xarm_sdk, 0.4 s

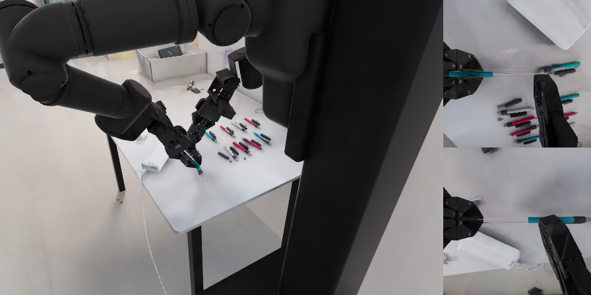R 321 146 62, 11 50 -86, 18 84 51, 2. L 203 179 57, 17 -52 -83, -18 -85 50, 11. Camera -522 504 617, 73 -42 -54, -49 -87 1
right.set_servo_cartesian([321.1, 145.7, 61.9, 149.3, 0.1, 167.9])
right.set_gripper_position(15)
left.set_servo_cartesian([203.1, 178.6, 57.0, 149.2, -13.9, -3.5])
left.set_gripper_position(84)

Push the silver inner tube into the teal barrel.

right.set_servo_cartesian([317.8, 143.8, 58.9, 149.8, -0.2, 168.2])
right.set_gripper_position(0)
left.set_servo_cartesian([203.5, 178.6, 57.0, 149.2, -13.9, -3.5])
left.set_gripper_position(0)
